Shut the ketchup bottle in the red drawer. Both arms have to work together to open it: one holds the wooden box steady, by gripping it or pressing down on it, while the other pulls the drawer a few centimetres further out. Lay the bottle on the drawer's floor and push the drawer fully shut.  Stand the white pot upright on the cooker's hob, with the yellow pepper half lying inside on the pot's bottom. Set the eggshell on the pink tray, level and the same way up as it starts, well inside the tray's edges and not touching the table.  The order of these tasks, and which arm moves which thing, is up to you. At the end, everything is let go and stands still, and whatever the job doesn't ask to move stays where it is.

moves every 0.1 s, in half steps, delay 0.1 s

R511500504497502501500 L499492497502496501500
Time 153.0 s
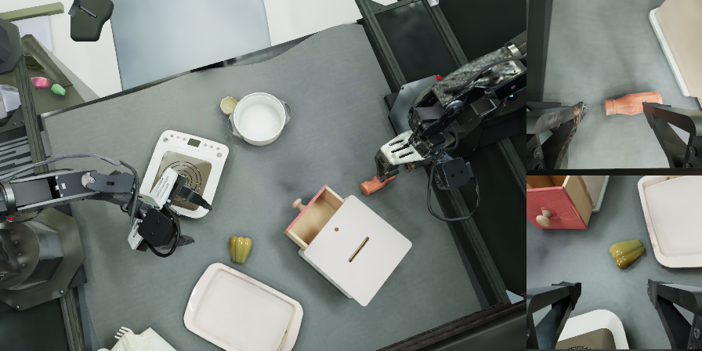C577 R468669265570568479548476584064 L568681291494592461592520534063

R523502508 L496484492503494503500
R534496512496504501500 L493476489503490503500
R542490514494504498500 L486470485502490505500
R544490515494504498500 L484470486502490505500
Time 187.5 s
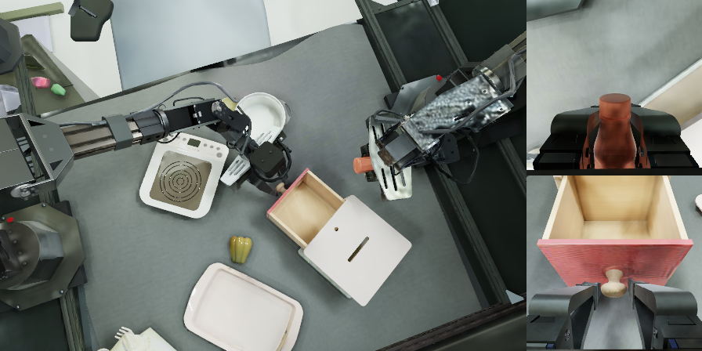C577 R507677284560564452565497576025 L549666290501600500492500600008

L470472494499520504493
L465468497499524504493
L463468496497524503493
L461468495497524503493
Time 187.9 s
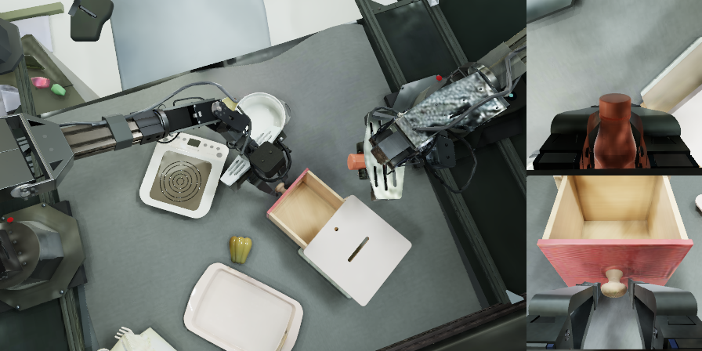C577 R507677284560564452565497576025 L545663290501600501504499600008

L464470494499524504493
L463468491499524504493
L465470492499522504493
L465470492497524503493
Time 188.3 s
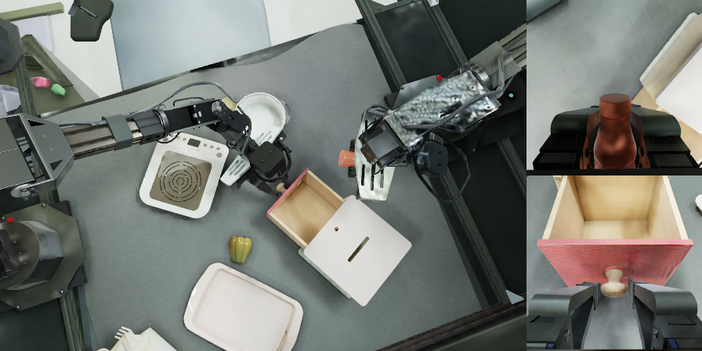C577 R507677284560564452565497576025 L540660289501600501518499598008

L463470491497524503493
L460470488499524504493
L462472487499524504493
L463472485499524504493
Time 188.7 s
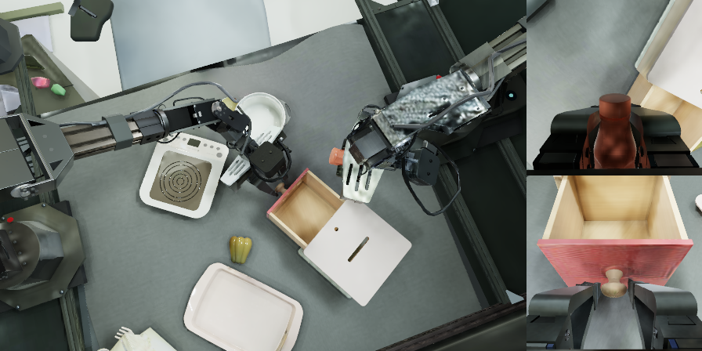C577 R507677284560564452565497576025 L535657288501600501532499595008

L461474484496524505493
L461474484496522505493
L459474484498522506493
L469478485499516504493
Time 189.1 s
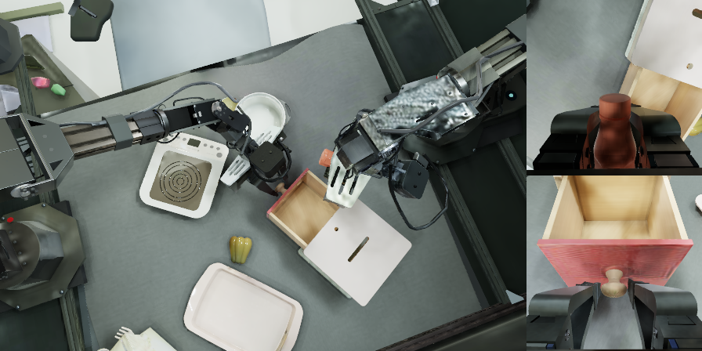C577 R507677284560564452565497576025 L530655286501600501544499590008

L470482483497516503493
L469484479496518505493
L466484476496518505493
L469484474496516505493
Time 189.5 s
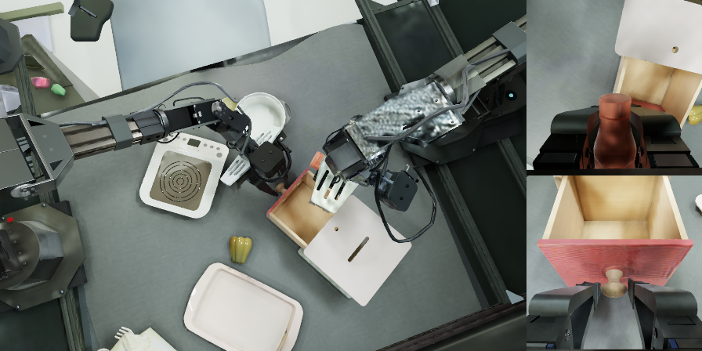C577 R507677284560564452565497576025 L526655284501600501553499585008

L470484475496516505493
L476484477499512504493
L481486476499510504493
L482488477496508505493
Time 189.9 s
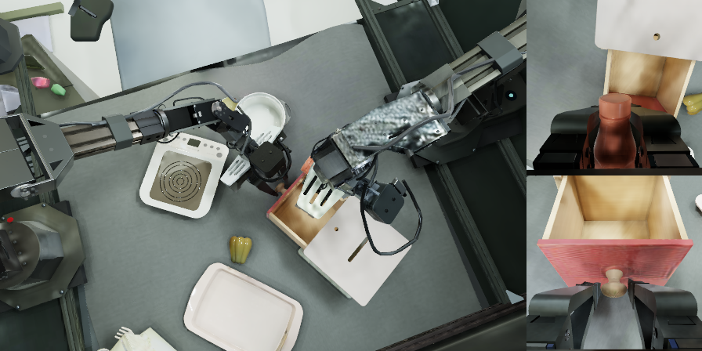C577 R507677284560564452565497576025 L523655282502600501560498580008

L482488477496506505493
L482488477496506505493
L485488476496506505493
L487486476496506505493
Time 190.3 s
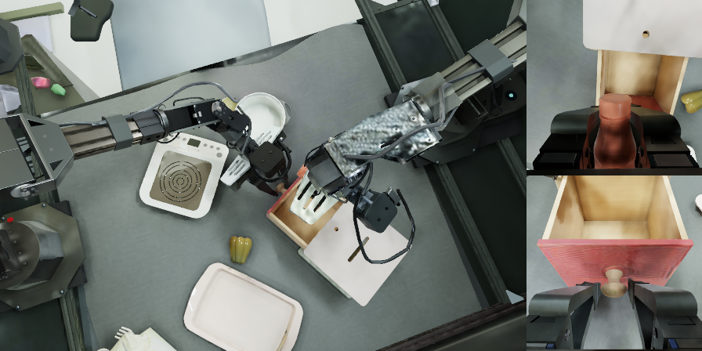C577 R507677284560564452565497576025 L521656280502600502563497578008

L486486478496504505493
L486486478496504507493
L488486481496504507493
L488486481496504505493
